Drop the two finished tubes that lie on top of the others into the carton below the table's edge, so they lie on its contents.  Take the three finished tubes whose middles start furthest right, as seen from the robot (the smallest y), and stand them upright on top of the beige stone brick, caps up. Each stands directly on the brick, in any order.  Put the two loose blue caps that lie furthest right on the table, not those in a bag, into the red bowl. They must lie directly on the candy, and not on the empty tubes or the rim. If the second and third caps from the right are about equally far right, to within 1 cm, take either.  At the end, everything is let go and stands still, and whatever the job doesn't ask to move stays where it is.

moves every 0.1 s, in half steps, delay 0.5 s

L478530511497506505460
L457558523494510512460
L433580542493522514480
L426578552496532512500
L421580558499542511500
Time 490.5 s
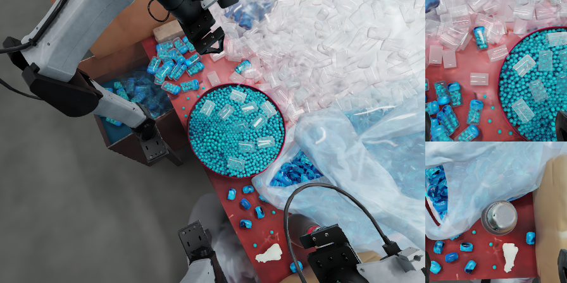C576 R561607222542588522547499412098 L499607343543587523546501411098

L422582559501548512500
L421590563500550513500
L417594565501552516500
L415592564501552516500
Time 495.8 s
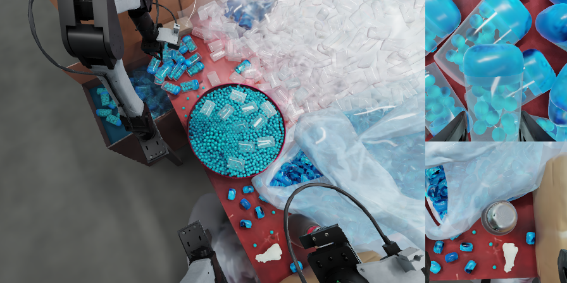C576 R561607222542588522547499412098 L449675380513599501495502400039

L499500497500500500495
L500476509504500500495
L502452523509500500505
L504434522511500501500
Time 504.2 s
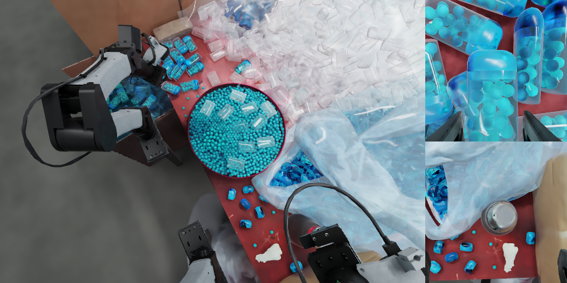C576 R561607222542588522547499412098 L450675357522590538586500449044

L502500501502500501495
L503474513506500501495
L502450523511500501505
L502432526511500501500
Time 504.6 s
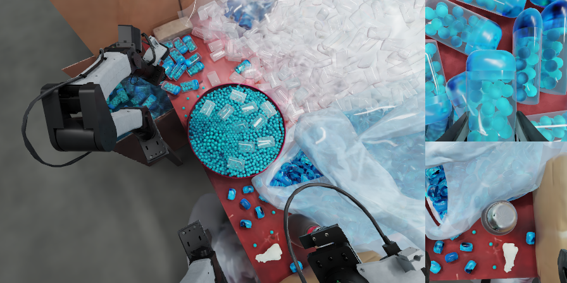C576 R561607222542588522547499412098 L450675357523590538586500449034

L504416531513500500500
L497424519510500498500
L490434506506500496500
L446470488504500497500
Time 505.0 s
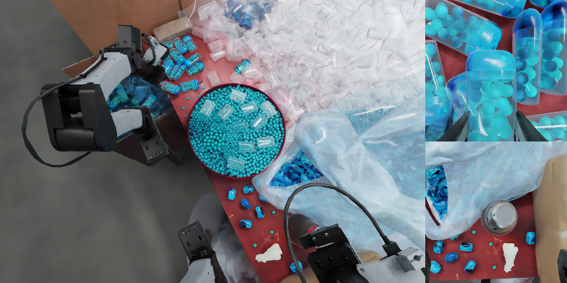C576 R561607222542588522547499412098 L450674356523590538586499449034

L401502474505500498500
L381528464507506499500
L389550454507518499500
L409574453508526497500
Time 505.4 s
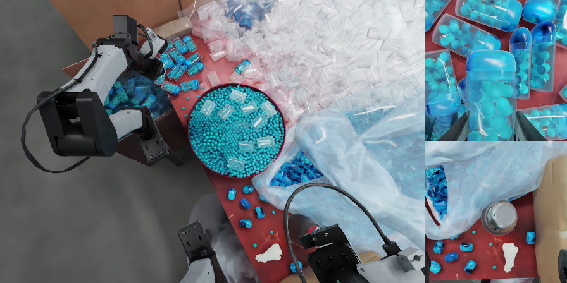C576 R561607222542588522547499412098 L450666357523590538586499449034

L421586462513528500500
L452586480517528502500
L481580493514528503500
L504560500510522503500
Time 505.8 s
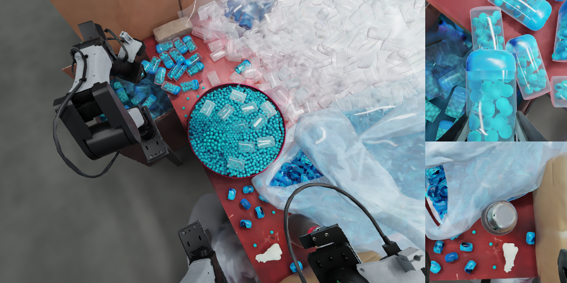C576 R561607222542588522547499412098 L432668352521590539592496461034

L509542500505516503500
L509520500502510501522
L509508500501506498522
L506504501501504498512
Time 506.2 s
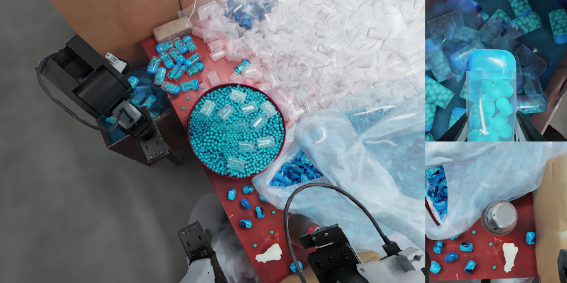C576 R561607222542588522547499412098 L417683346524588541590496456034

L506502501
L507502499
L507502499
L505502498
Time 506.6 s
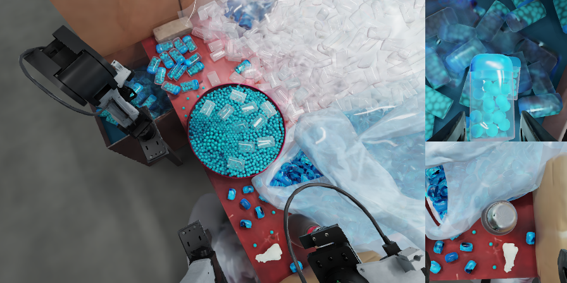C576 R561607222542588522547499412098 L417690346525587542587499450049

hold
hold
hold
hold
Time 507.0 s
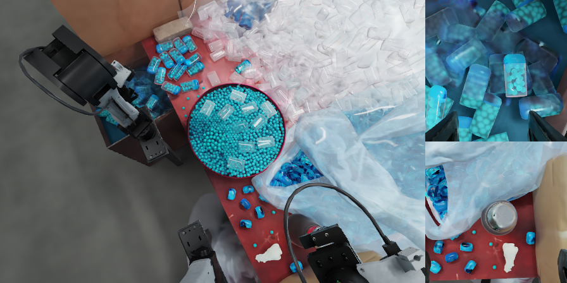C576 R561607222542588522547499412098 L417690346525587542587500450055

L508462515499512511500
L515424532498524521500
L542394544493538530500
L561382547488544537500
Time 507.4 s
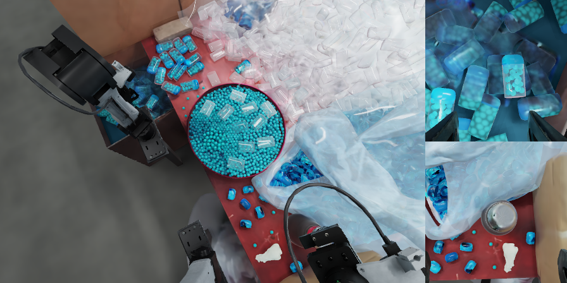C576 R561607222542588522547499412098 L418690346526587542586499449055

L595396533481542537500
L604408529480538539500
L615426525482530545500
L621440526485524546500
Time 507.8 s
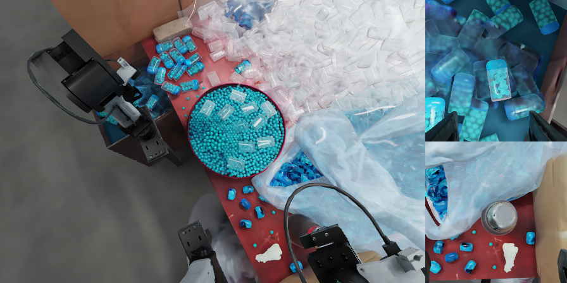C576 R561607222542588522547499412098 L424684347529589536579499439055

L629458519488518550500
L633468517494514551500
L611478512500508547500
L588484512506504541500
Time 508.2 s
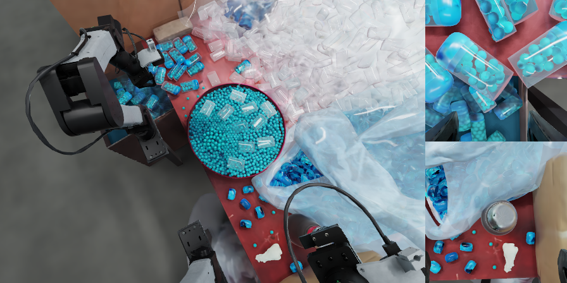C576 R561607222542588522547499412098 L445669350526596514549500413055

L546502510508496529500
L520516513508494515500
L501510516509492509500
L499502515511494505500
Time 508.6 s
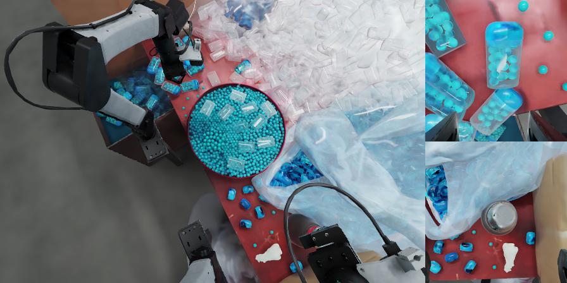C576 R561607222542588522547499412098 L471664349505600497524496403055

L498498513509494505500
L496498512509496505500
L495498511508496506500
L495498511508496506500
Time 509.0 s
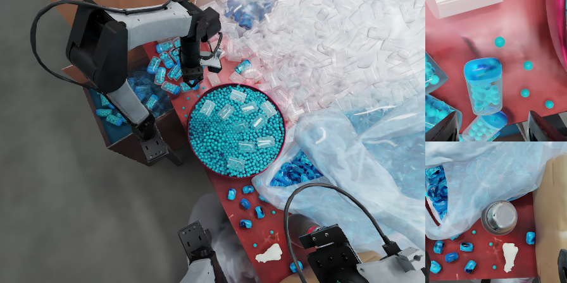C576 R561607222542588522547499412098 L480666347491599493521495402055

L497498510507496504500
L498498508
L500498504
hold
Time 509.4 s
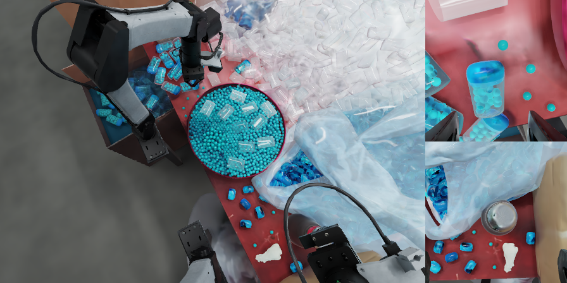C576 R561607222542588522547499412098 L480666348491599494522496403055

hold
hold
hold
L495526497498498499500
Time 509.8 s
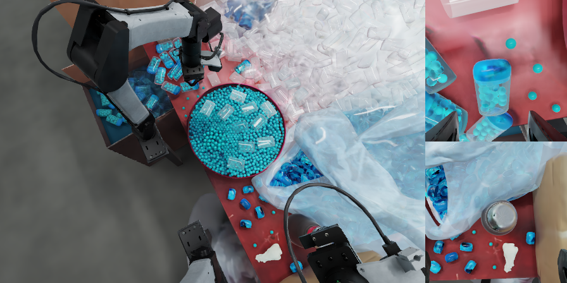C576 R561607222542588522547499412098 L480666349489599496524499403055

L487556495497496501500
L482566491495498504500
L481562488493498505500
L488546494
L488534496
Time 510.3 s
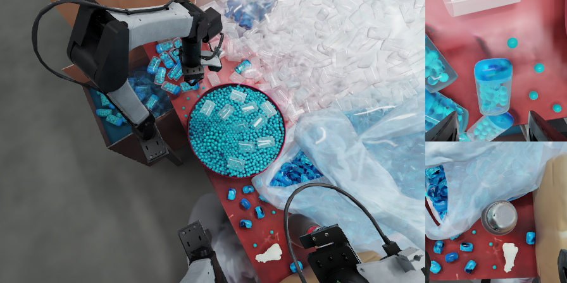C576 R561607222542588522547499412098 L480667349489599498524500403055

L491524495497500501500
L491518495
L489512495
L491508495
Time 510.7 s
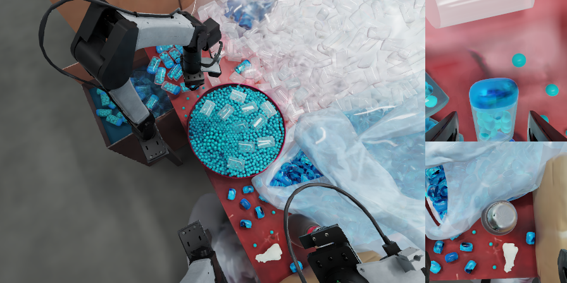C576 R561607222542588522547499412098 L480676349489599498524501403055

L491506495
L493506496
L492506498
L492504498
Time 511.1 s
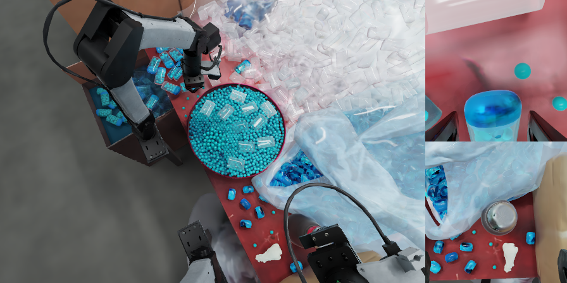C576 R561607222542588522547499412098 L479679349490599498524501403055

L494504499
L496502498
hold
hold
hold
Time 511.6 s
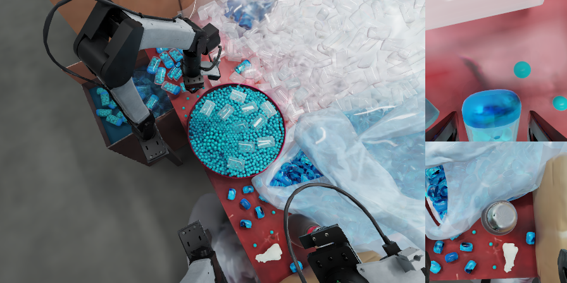C576 R561607222542588522547499412098 L479679348489599498524500403055

L500500500499500502495
L500500500499500502495
L500500500500500500490
L502498501501500498490
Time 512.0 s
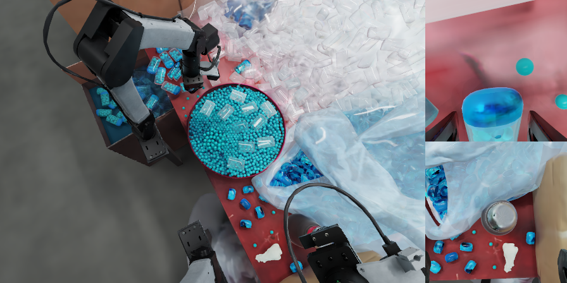C576 R561607222542588522547499412098 L478680348489599497525500403055

L502498501500500500490
L502498501500500500490
L502498501500500500490
L504498502501500498490
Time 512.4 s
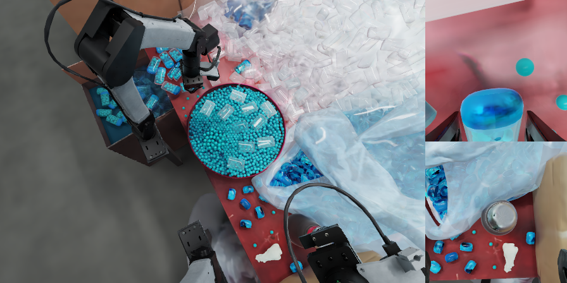C576 R561607222542588522547499412098 L478680348488599497524500403049

L504498502501500498490
L502498501500500500495
L502498501500500500495
L511468510506500496495
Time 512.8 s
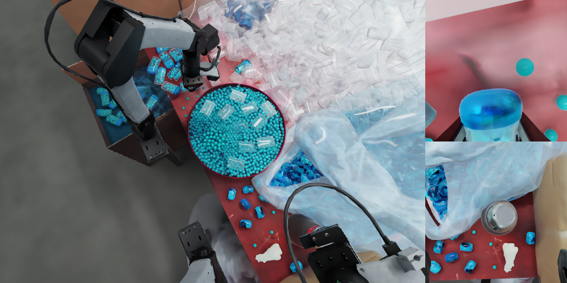C576 R561607222542588522547499412098 L478680348488599497524500403036

L518438518511500492505
L528418519518496482500
L538412517526494471500
L538436513534488464500
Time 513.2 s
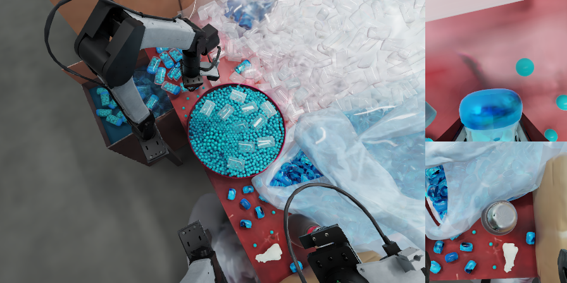C576 R561607222542588522547499412098 L478680348488599497524500403035

L537464510538482461500
L532484508539478459500
L524490510536476460500
L519486523535474457500
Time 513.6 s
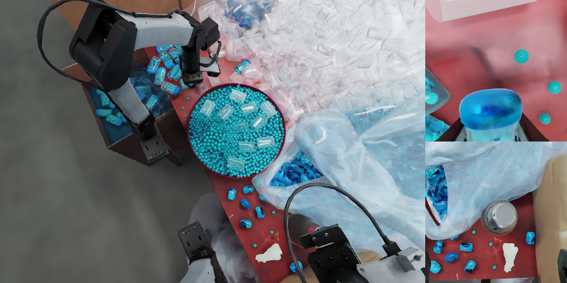C576 R561607222542588522547499412098 L479673350492600500525502403035

L514484534536472456500
L507488544534472457500
L499490549532470456500
L489492564529470456500
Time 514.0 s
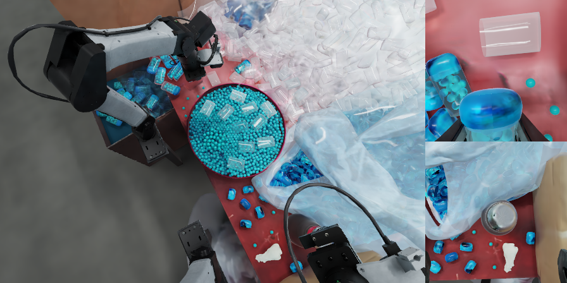C576 R561607222542588522547499412098 L486667354514596524533519408035

L481496571525470456500
L472494589524470454500
L466502597519472454500
L458496613518474451500
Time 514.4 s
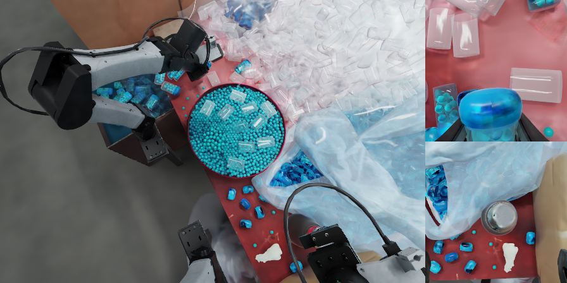C576 R561607222542588522547499412098 L491664361535580549550529418035

L458486625518478447500
L454488625519478445500
L457484628520480443500
L463490611518484448500
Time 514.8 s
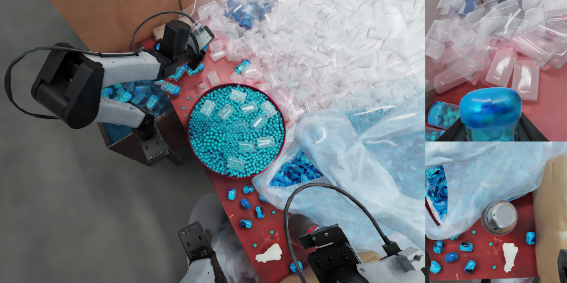C576 R561607222542588522547499412098 L488659379542554573571530437035

L466504593515486454500
L484516553508494468500
L497524523502500479500
L505512507500502487500
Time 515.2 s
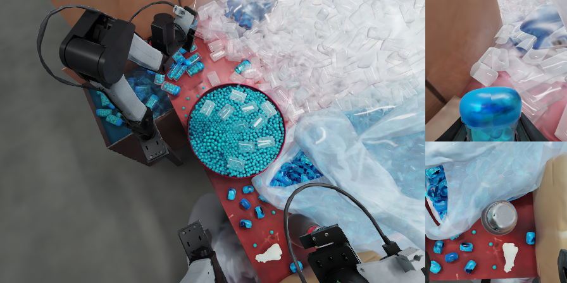C576 R561607222542588522547499412098 L479657402539528588588519455035

L505504507500502491500
L503502504501500494500
L498506499500500496500
L498506499
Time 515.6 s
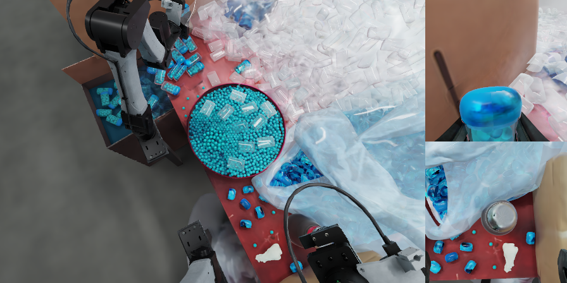C576 R561607222542588522547499412098 L472659416534512593594505465035

hold
hold
hold
hold
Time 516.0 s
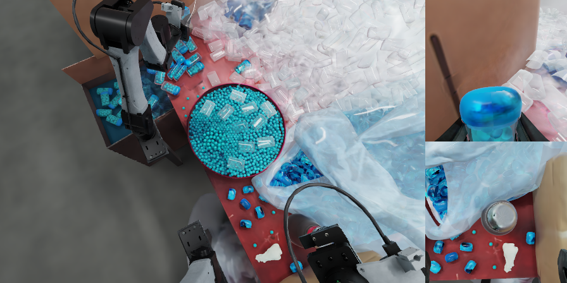C576 R561607222542588522547499412098 L472662416535512593594502465035

hold
hold
hold
hold
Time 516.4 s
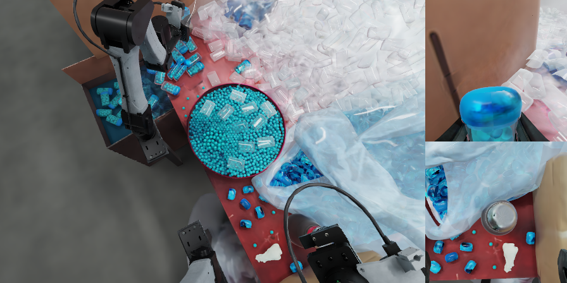C576 R561607222542588522547499412098 L472662416534512593594502465035

L501500498498500499516
L501500498500500500516
L501500498500500500509
hold
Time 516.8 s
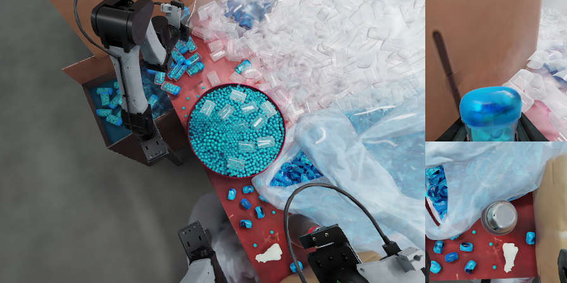C576 R561607222542588522547499412098 L472662416534512593594501465035

hold
hold
L494484477
L486468452
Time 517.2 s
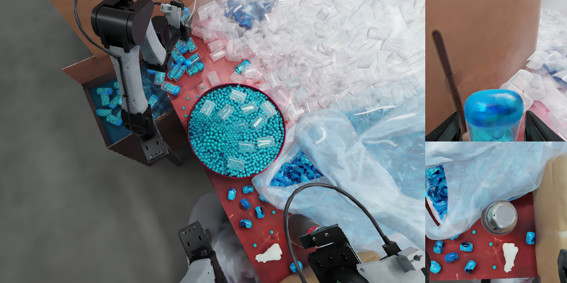C576 R561607222542588522547499412098 L472662416535512593594500465050

L480444438501506507500
L476424438503512511500
L478444442500524527500
L486468443494536542500
L496478451496544552500
L502466461503550555500
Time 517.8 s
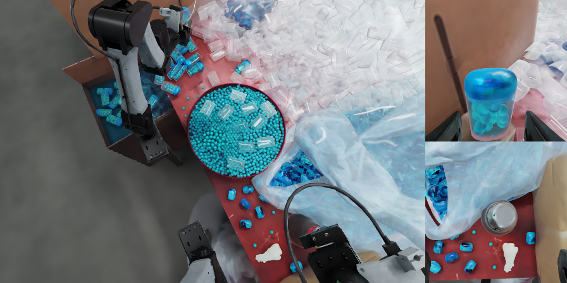C576 R561607222542588522547499412098 L471663410535516592594499465050

L504464466506554555500
L501456471509556556500
L496460469509556556500
L493464470508554558500
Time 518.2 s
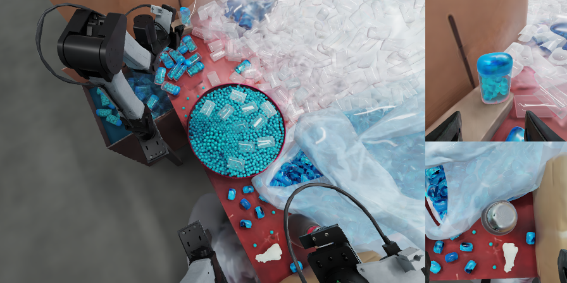C576 R561607222542588522547499412098 L465660400540532586590505456050

L494466468510556559500
L494468468508556558500
L491470466508556558500
L488474467507554560500
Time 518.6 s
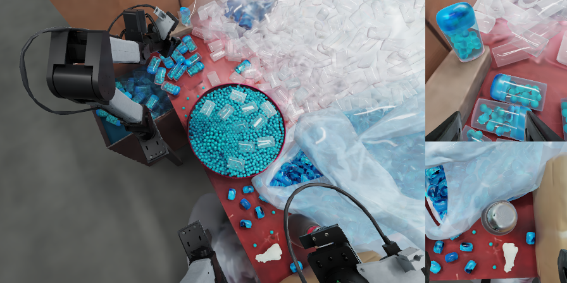C576 R561607222542588522547499412098 L463664389547557567574516434050

L492474462507554560500
L492476462505554561500
L492474458503552560500
L493474456503550560500
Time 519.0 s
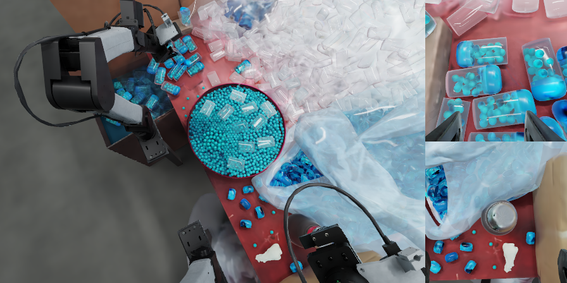C576 R561607222542588522547499412098 L462665378546576546548522415050

L496472451503550560500
L499470450501548559500
L500470448499546558500
L500472448499544558500
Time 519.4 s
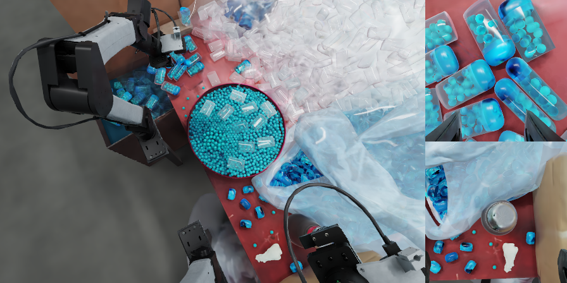C576 R561607222542588522547499412098 L461666367532591526517522404050

L498478456500538552500
L496486464501530546500
L496498487505516530500
L498506504508508515500
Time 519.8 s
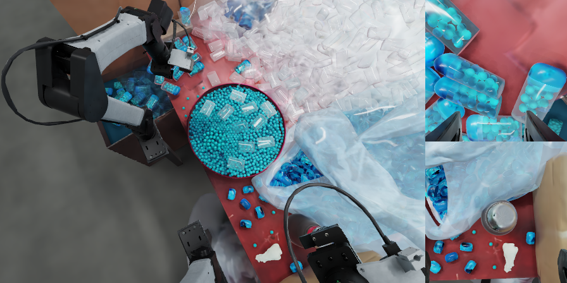C576 R561607222542588522547499412098 L462666354509599511484512402050

L497504510508502506500
L495504504504502505500
L494502499
L496500500
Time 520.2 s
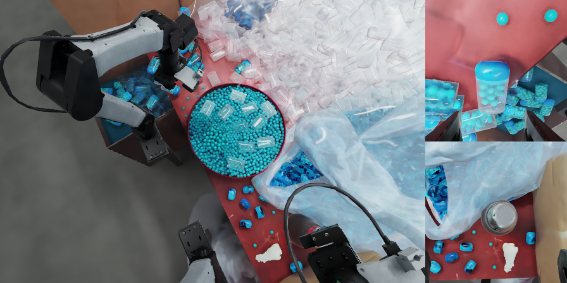C576 R561607222542588522547499412098 L463665343485599505460498408050

hold
hold
hold
hold
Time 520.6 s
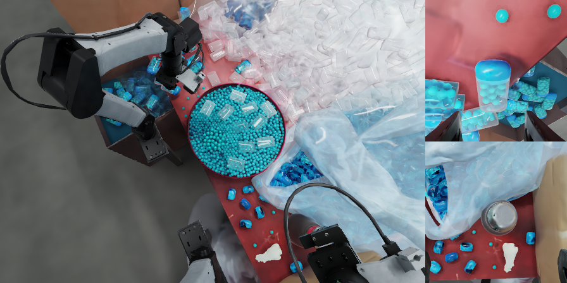C576 R561607222542588522547499412098 L463666343482598507459499409050

hold
hold
hold
L495522497
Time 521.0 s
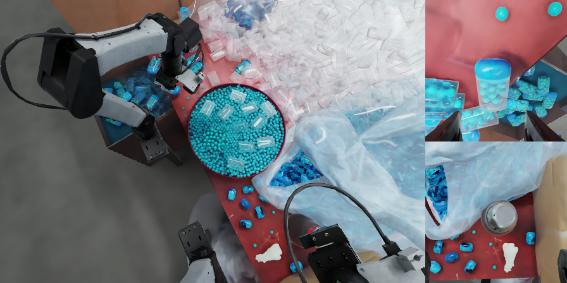C576 R561607222542588522547499412098 L463666344481598508458499409050

L490544497497498501500
L488546501
L489538503499498502500
L493522505
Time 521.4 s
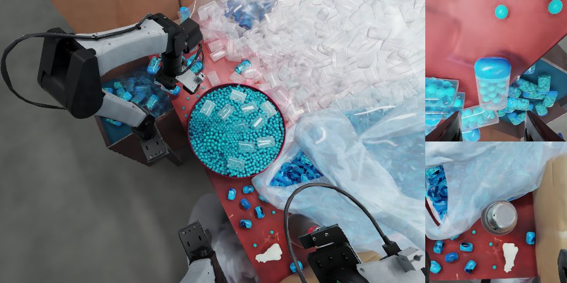C576 R561607222542588522547499412098 L462666344481598508458499409050

L494512504
L495506504
L495504504
L496502503
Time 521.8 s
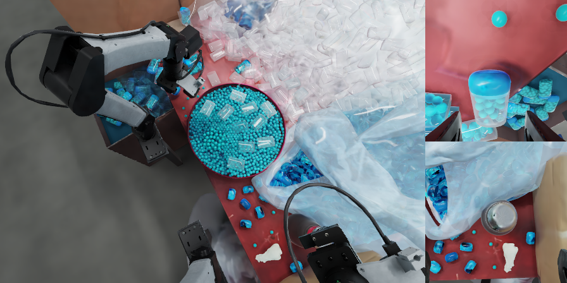C576 R561607222542588522547499412098 L462672343480598508458499409050

L496502503
L497502505
L498502504
hold
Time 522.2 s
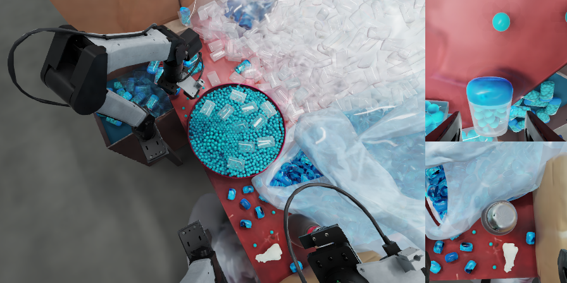C576 R561607222542588522547499412098 L462674343480598508458499409050

hold
hold
L497508501
L493518501498502499500
L491524500
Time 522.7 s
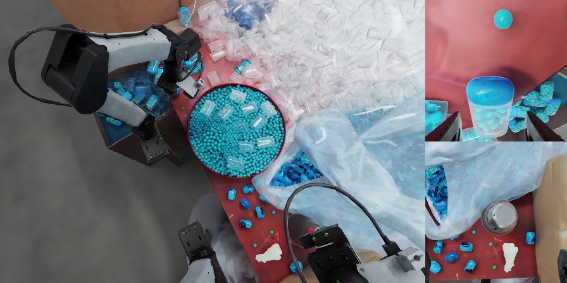C576 R561607222542588522547499412098 L461674344480598508459499409050

L494524499
L498518499
L498512499
L498506499
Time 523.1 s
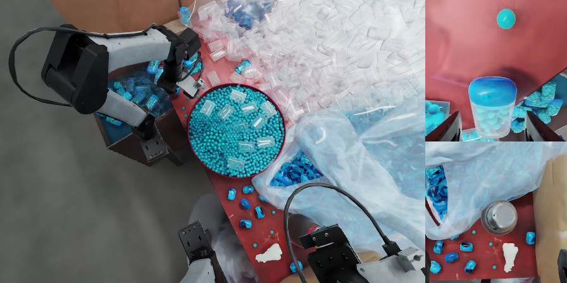C576 R561607222542588522547499412098 L461675344481598509458500409050

L499504497
hold
hold
hold
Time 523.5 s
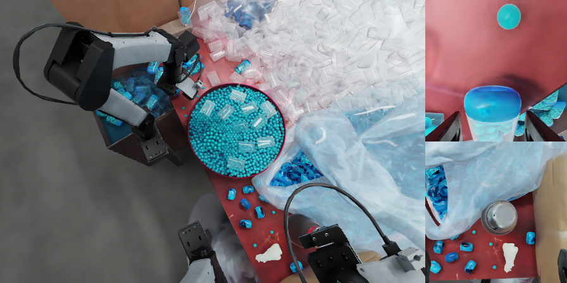C576 R561607222542588522547499412098 L460679345480598508458499409050

hold
L501500498501500498495
L501500498501500498495
L503500499500500500490
L502498501501500498490
L502498501503500499490
L502498501503500499490
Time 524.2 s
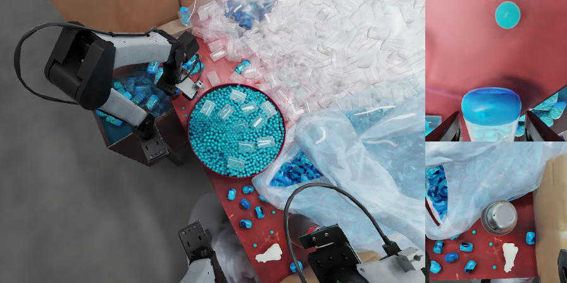C576 R561607222542588522547499412098 L460679345480598508458499409049

L502498501500500500490
L502498501501500498490
L502498501501500498495
L502498501500500500495
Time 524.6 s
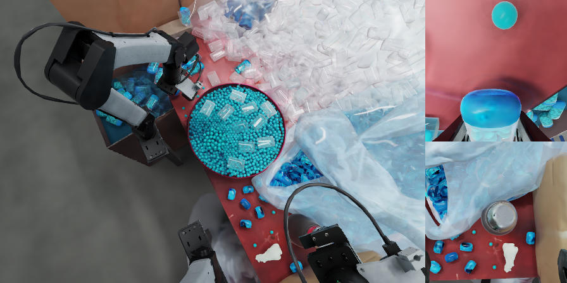C576 R561607222542588522547499412098 L460680344480598508458498409037

L512466511506500496495
L522436518511500492505
L520412522517490480500
L519404519522482471500
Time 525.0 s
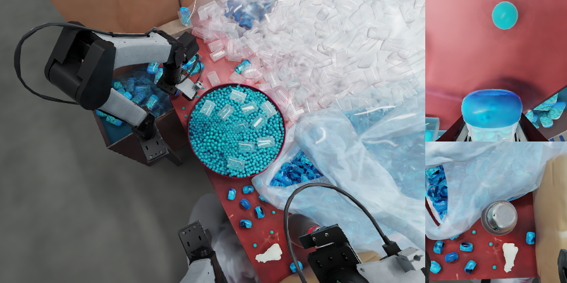C576 R561607222542588522547499412098 L460680344480598508458498409034

L505426512521470464500
L495448513522460457500
L494460517522456453500
L494468515521458450500
